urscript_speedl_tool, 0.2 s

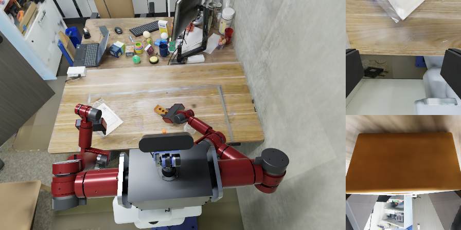R -78 1282 746, -60 67 42, -58 -1 -81, 48. L -487 1144 527, -1 100 -1, 100 1 9, 78. Camera 1309, -2 87 49, 100 2 0

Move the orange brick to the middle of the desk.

speedl(in_tool([-0.015, 0.001, -0.002, 0.00, -0.02, 0.02]), a=5) # right
rq_move(106) # right
speedl(in_tool([0.000, 0.000, 0.000, 0.00, 0.00, 0.00]), a=5) # left
rq_move(2) # left
